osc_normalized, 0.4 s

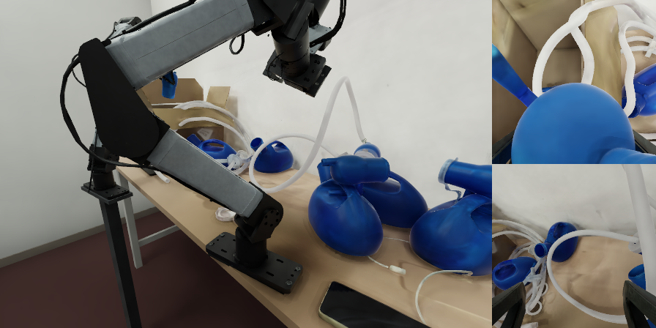R 209 -301 354, 88 26 -40, 10 -92 -39, 78. L 383 396 390, 64 -4 -77, -23 -96 -15, 68. Camera -312 -514 333, 78 54 -30, 57 -82 0

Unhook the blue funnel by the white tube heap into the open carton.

[-0.023, -0.326, -0.110, 0.271, 0.116, -0.198, -0.74, 0.063, 0.390, -0.187, 0.242, 0.100, -0.132, 0.44]
